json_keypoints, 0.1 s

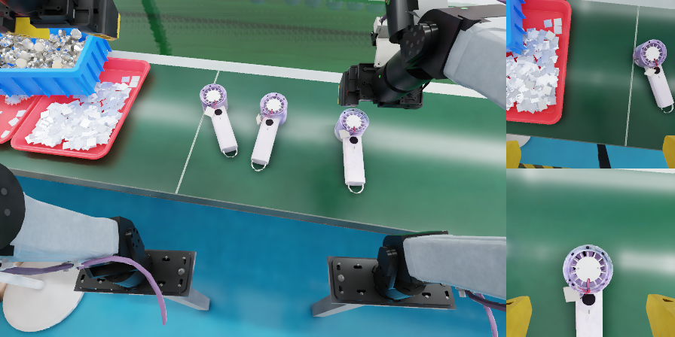R 308 -202 150, 50 -2 -87, -3 -100 0, 75. L 278 277 305, 45 1 -89, 0 -100 -1, 90. Camera -90 -3 549, 51 4 -86, 4 -100 -2
{"right": {"points": [248.1, -199.8, 254.4, 309.4, -154.4, 150.3, 306.8, -249.3, 150.7]}, "left": {"points": [223.8, 276.1, 412.1, 278.0, 222.4, 304.4, 277.8, 332.0, 305.4]}}

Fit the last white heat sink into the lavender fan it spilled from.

{"right": {"points": [249.8, -199.5, 256.8, 313.3, -153.2, 154.4, 310.7, -248.4, 154.0]}, "left": {"points": [224.0, 276.0, 411.9, 278.1, 222.1, 304.3, 277.9, 331.8, 305.2]}}
